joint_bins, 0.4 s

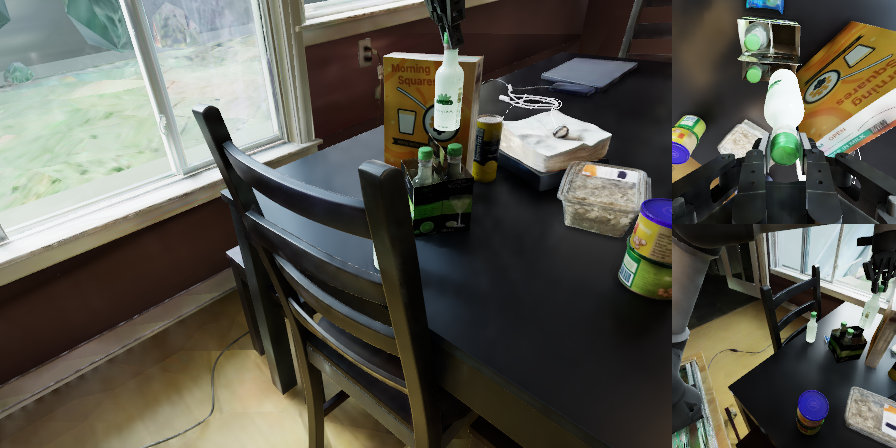R joints -194 -56 53 -86 -108 -87, 717 -122 344, -9 -30 -95, 96 -29 0, 24. Camera 96 396 482, 77 -34 -53, -45 -89 -8

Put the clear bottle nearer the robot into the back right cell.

128 128 153 103 128 128 0
